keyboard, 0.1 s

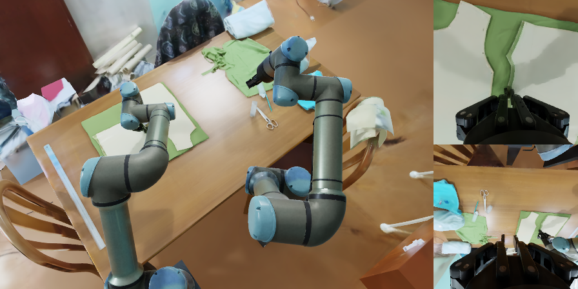R 139 867 784, -30 88 36, -77 -1 -63, 24. L -364 1242 813, 0 100 0, -73 0 -69, 9. Camera 1276, 0 86 50, 100 0 0

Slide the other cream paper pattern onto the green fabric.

L> z16
